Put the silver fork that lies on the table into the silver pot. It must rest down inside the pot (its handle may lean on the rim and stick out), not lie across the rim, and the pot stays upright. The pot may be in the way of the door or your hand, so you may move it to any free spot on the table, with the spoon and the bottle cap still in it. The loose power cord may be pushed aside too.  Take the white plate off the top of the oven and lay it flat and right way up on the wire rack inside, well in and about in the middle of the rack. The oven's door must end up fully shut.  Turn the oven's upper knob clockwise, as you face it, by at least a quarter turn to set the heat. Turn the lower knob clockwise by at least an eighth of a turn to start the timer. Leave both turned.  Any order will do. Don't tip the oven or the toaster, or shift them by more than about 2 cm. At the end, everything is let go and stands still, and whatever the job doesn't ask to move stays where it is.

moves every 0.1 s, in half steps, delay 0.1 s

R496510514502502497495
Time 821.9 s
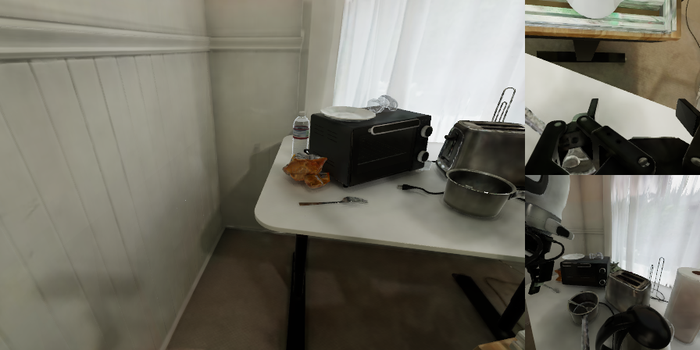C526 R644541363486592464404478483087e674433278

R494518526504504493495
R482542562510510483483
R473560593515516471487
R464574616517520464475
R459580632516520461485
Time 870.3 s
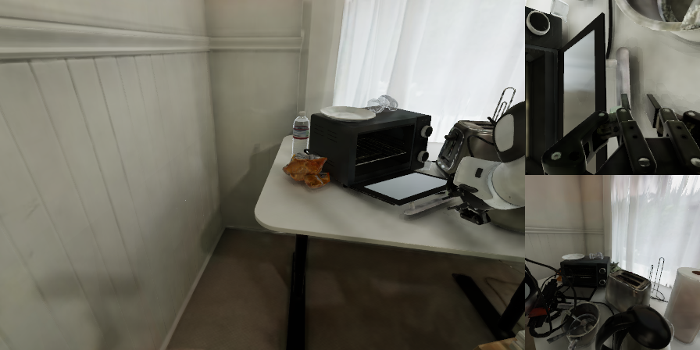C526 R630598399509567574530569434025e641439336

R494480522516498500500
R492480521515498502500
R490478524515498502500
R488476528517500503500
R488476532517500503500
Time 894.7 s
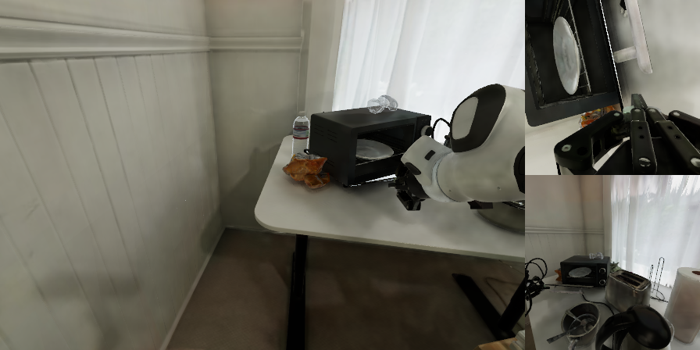C526 R586580397495553584502585447000e635438326

R488414548
R484420555
R479426559
R474432564
R470438566
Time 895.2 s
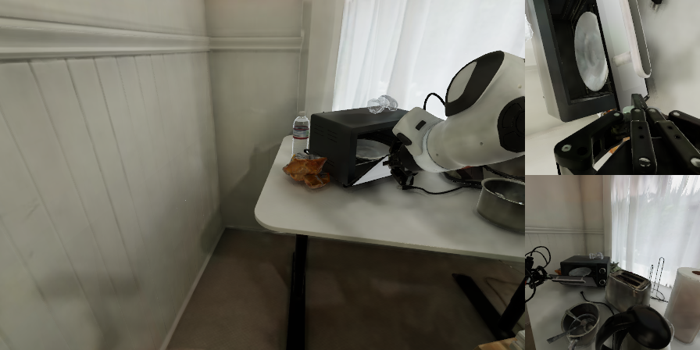C526 R583569406496553585502585447000e642434323

R468444569
R465450570
R467460567
R468472562
R471484553495500497500
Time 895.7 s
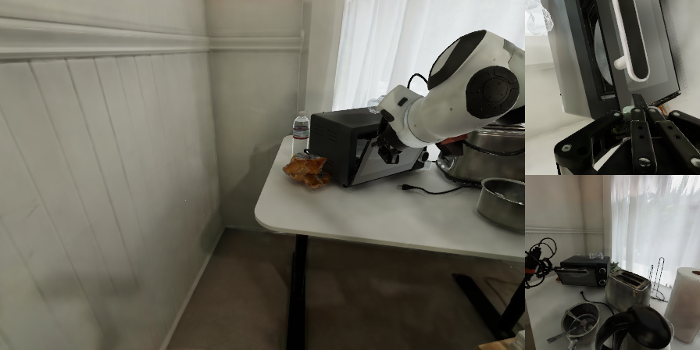C526 R578560417496552585502585448000e643434324

R473492546495500497500
R474498545492500498500
R475500543492500498500
R475500543492500498500
R475502543494498499500
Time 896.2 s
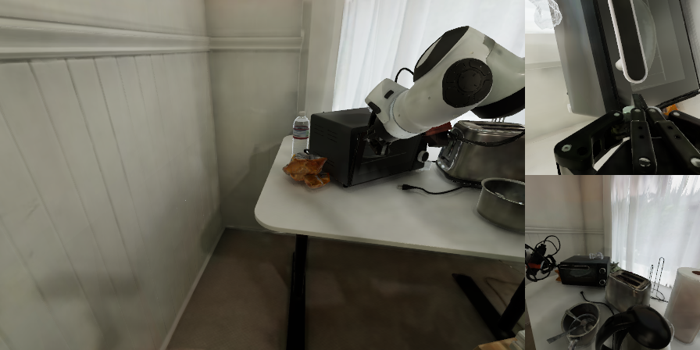C526 R575558424497552585502586448000e641436327

R477504540494498499500
R477504535494498499500
R481504528494498499500
R485504521492498498500
R486504515491498499500
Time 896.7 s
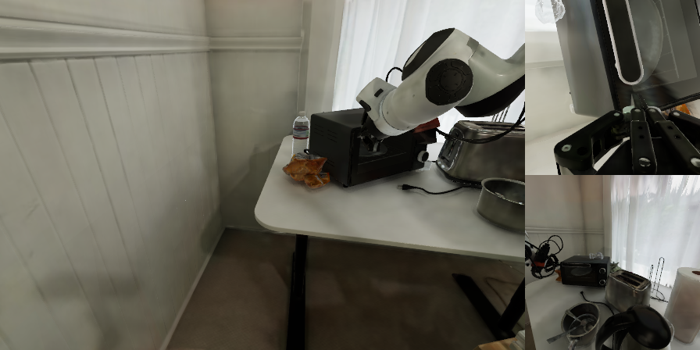C526 R572559429497551586502586449000e639438330

R489504510491498499500
R491502507493498500500
R491502507494498499500
R491502507494498499500
R491502507494498499500
R491502507494498499500
R491502507494498499500
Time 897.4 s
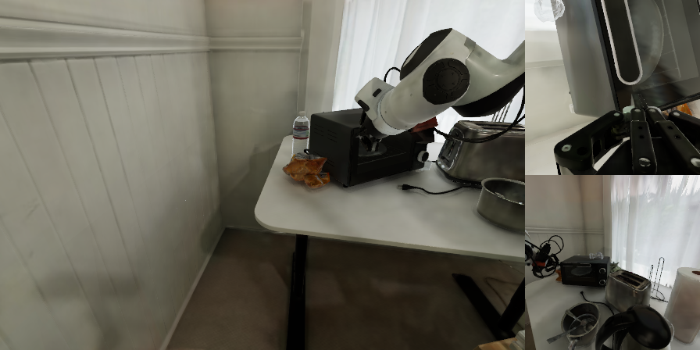C526 R572559430497552585502586448000e638438331

R493502508493498500500
R493500508
R495498509
R495496509
R495496509
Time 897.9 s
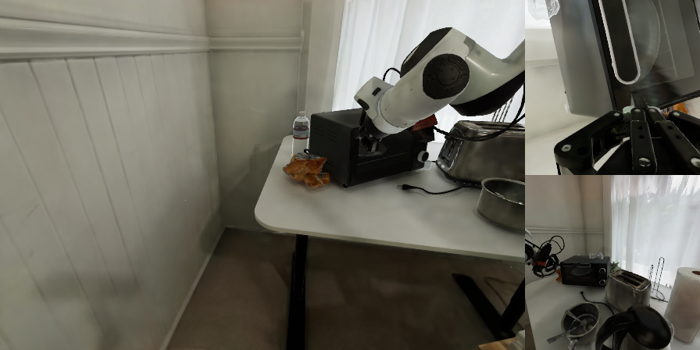C526 R572560430496555584503584446000e639438331

R494496510
R494488499
R495480488
R510466459505502496514
R525450434509502493500
R583462435525508482517
R641478442537514473508
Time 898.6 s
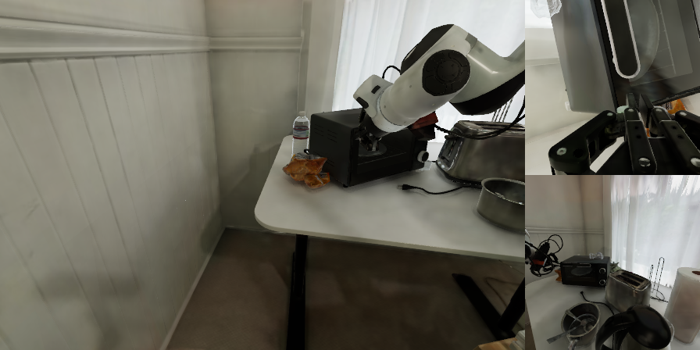C526 R571558428498554584504584446012e639437330

R677514468542520472521
R500500500500500500516
R500500500500500500514
R497494505499502502505
R503496499
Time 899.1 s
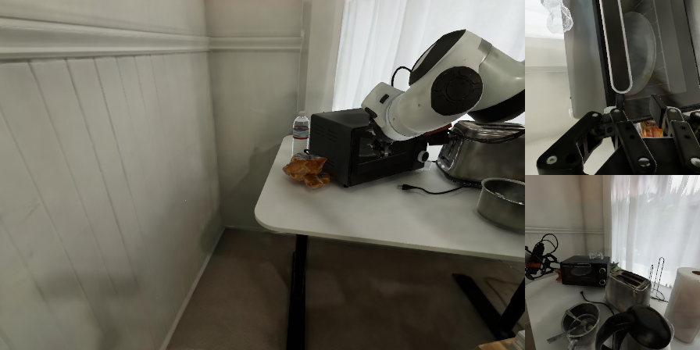C526 R577557425503548588509587452035e640436327

R506500494
R506502494
R506502494
R505496484
R504490474
R500476449
R498462425
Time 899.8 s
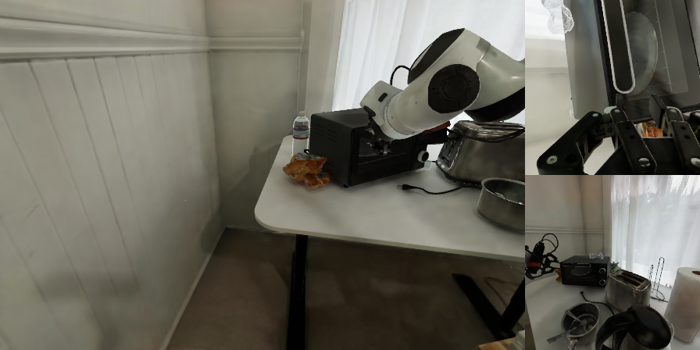C526 R577557425504548587508587452035e640436327

R501448403
R515438393
R567470426516510496507
R616506462527520490507
R648542501531526491512
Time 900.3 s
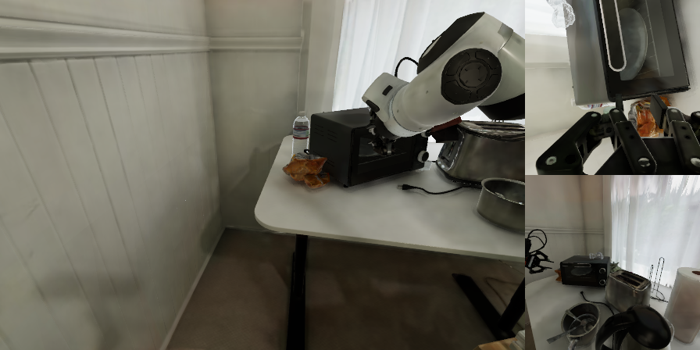C526 R576553414505548588508587452039e643434322

R654564526531526491507
R644572548529522494512
R636574564526520495506
R630572575526518495511
R624570578525518494506
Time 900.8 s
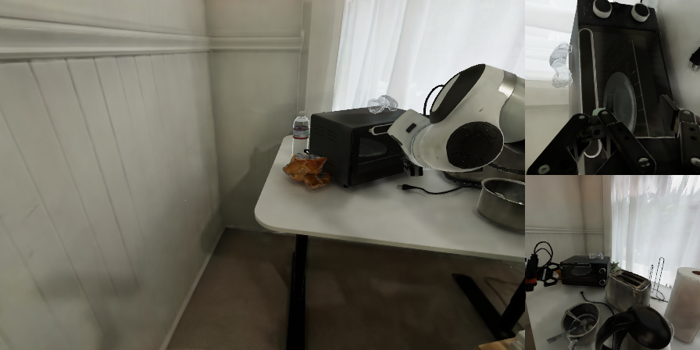C526 R603565420523533591508593464056e636438329

R614568586524518495511
R607568591524516495507
R601564597524516495505
R597564599524516495500
R582556590521514496500
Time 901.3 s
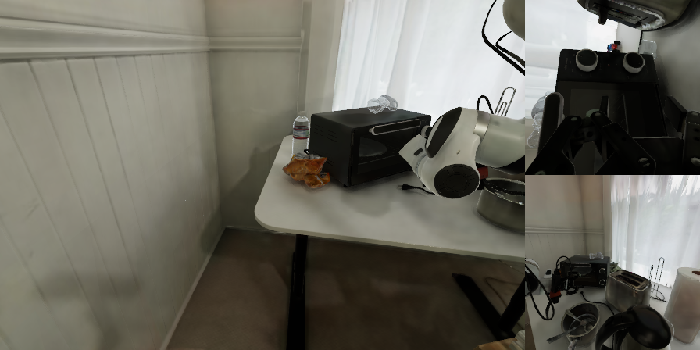C526 R628579436538522590508596473067e628450344

R565546583519512495500
R541530561516508496500
R523518544514504499500
R506504525512500500500
R498494511511498502500
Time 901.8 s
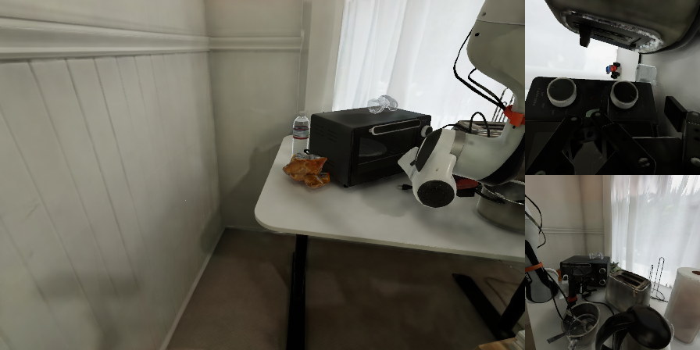C526 R640587449547514587510597478067e624463355

R496500502508498502500
R498500499505498503500
R498500499505498503500
R498500499505498503500
R500500504507496504500
R503498511507496504500
R507500523510496503500
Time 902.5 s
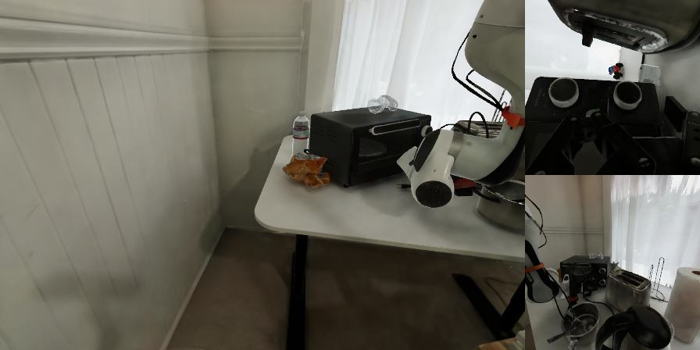C526 R640587451547513587510597480067e624464356

R510500534510496503500
R513500538510494503500
R511502537509494505500
R510506529507494504500
R503504518504494505500
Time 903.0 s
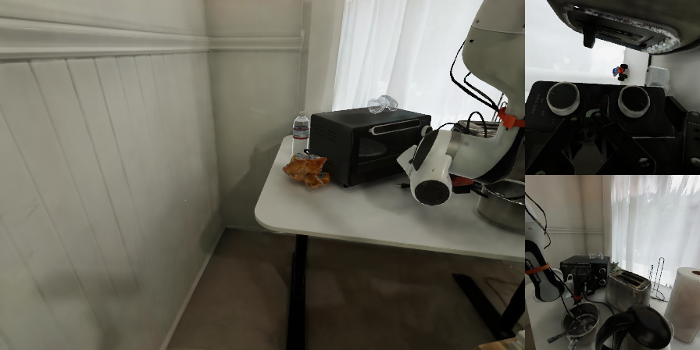C526 R643586456547511588511598483067e624466358

R498500515504494505500
R496498514504494505500
R500498516505494508500
R499498513503496506500
R500500512503496506500
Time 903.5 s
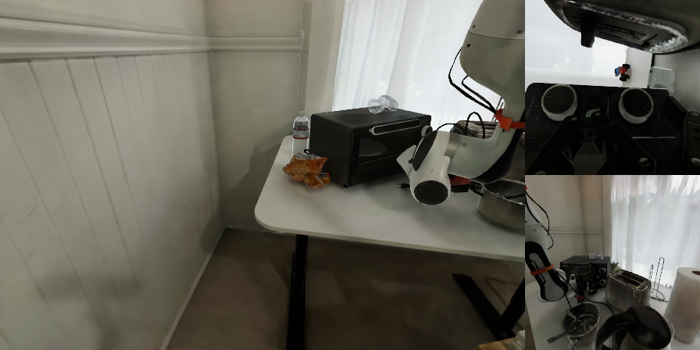C526 R644587459546509588511598484067e624468359

R499498509503496506500
R499498506504494505500
R496500502502494504500
R497500501501494505460
R496498500501494505460
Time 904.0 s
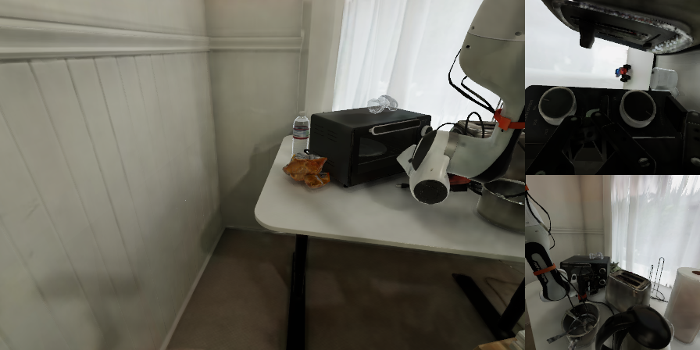C526 R644587461546509588511598485065e624468360

R496498500501496505460
R496498500501496505470
R496498500501496505479
R496496500503496506486
R496496500503496506486
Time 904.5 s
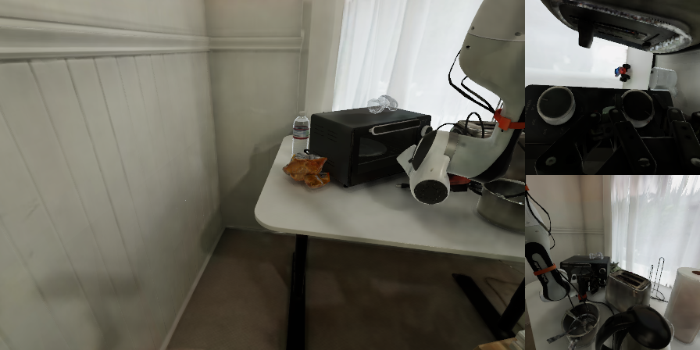C526 R644587461546509588511598484038e625468360

R496496500503496506486
R496496500503496506490
R496496500503496506490
R496496500503496506490
R496496500503496506490
R496496500503496506490
R496496500503496506490
R496496500503496506490
R496496500503496506490
R496496500501496514490
R496498500498496522490
R496498500495498532490
R496498500490498541490
R496498500490498545490
R496498500489498547490
R495498497490498548490
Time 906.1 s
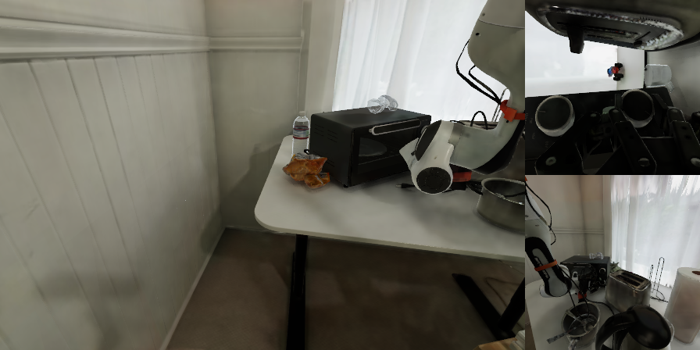C526 R644587461545519587496598480038e628464359

R495498497490500548490
R495498497490500548490
R495498497491500546490
R495496497491502546490
R495496497491502546490
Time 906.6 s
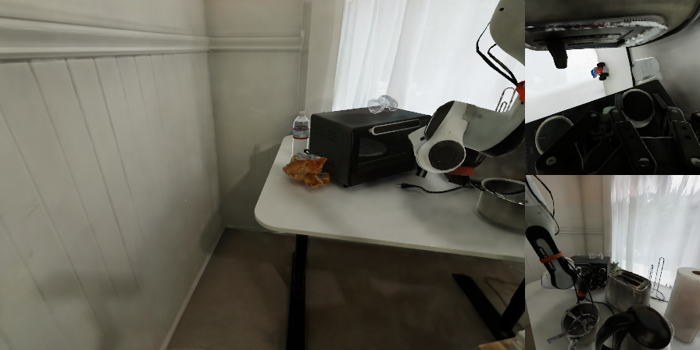C526 R644588461540537584471592473037e636457358

R495496497491504546490
R495496497492504544490
R495496497492506544490
R495496497492508544490
R495496497492510544490
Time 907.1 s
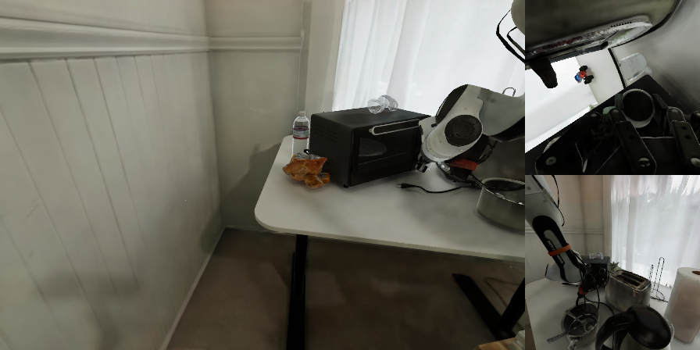C526 R644589461531553579450580467037e643453357

R495496497494510545490
R495494497494510545490
R495494497492510544490
R495494497493510540490
R495494497494512538490
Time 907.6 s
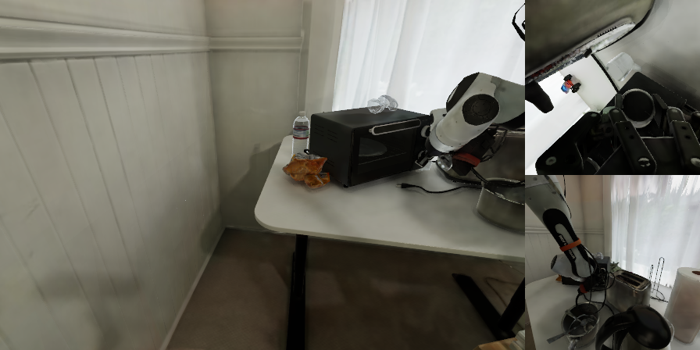C526 R643589461520565574431563463037e649451357

R497494498498510527490
R497494498500508519490
R497492498504508514490
R497492498506508510490
R497492498504506509490
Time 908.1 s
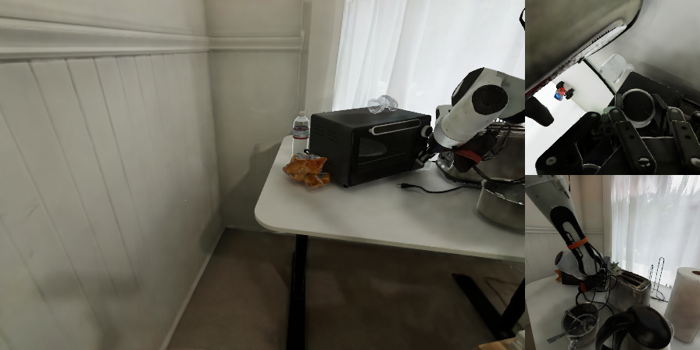C526 R643589461515569570425554462037e653451358

R497492498504506509490
R497492498505506508490
R497492498505506508490
R497492498505506508490
R497492498505506508490
R497492498505506508490
R497492498505504508490
R497492498504504505490
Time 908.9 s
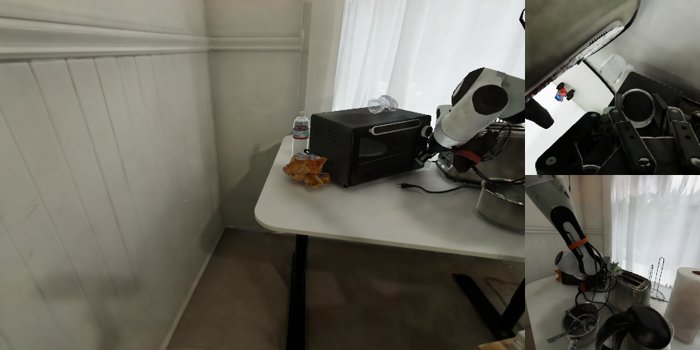C526 R643589461514569571423552464038e653451358

R498492496
R498492496
R498492496
R498492496502502501514
R498492496502500501512
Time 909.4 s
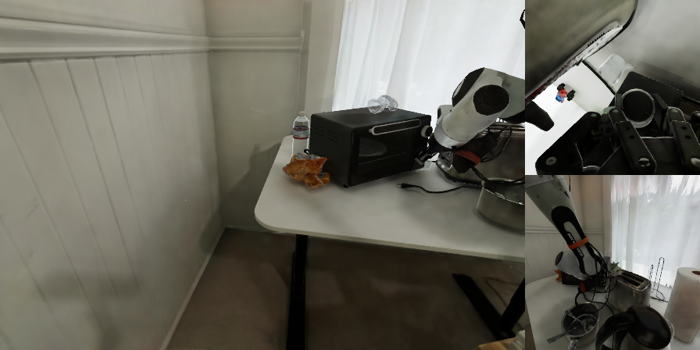C526 R643589461514569571422551465038e653451358

R498492496502500501512
R498492496
R499492497
R499492497
R499492497
R499492497
R499492497
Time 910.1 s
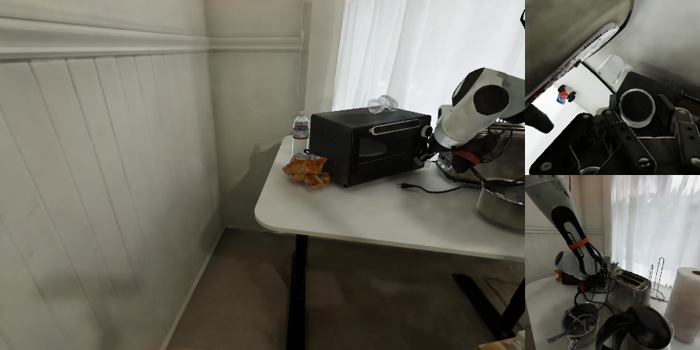C526 R643589461514569571420550466050e653451358

R499492497
R499494497
R499496497
hold
R501494491
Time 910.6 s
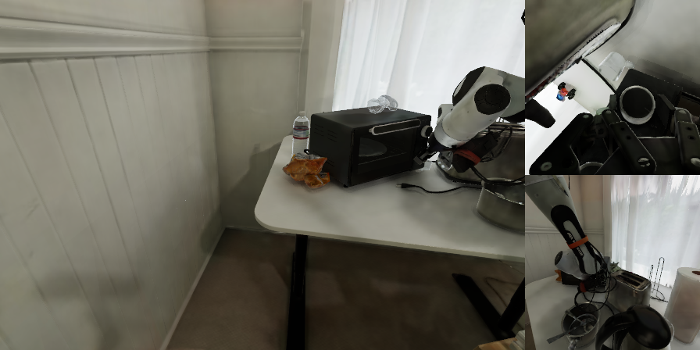C526 R642588461513569571421551466050e653451357

R501490487
R498476471
R498464457
R496452444506488485500
R495442437516474472500
